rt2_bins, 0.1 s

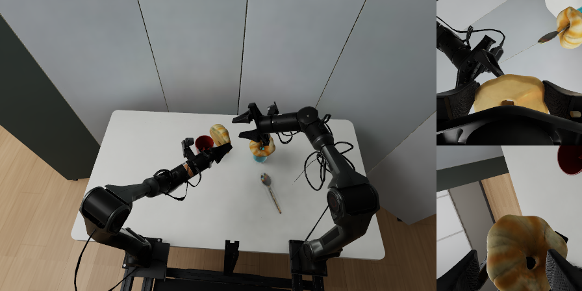R 350 -39 337, 17 87 -45, -31 -39 -87, 57. L 300 13 286, 58 -82 5, 42 24 -87, 91. Camera -153 8 1054, 51 3 -86, 3 -100 -1

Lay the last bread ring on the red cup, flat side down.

0 128 128 128 128 128 128 108 127 127 128 128 128 128 35
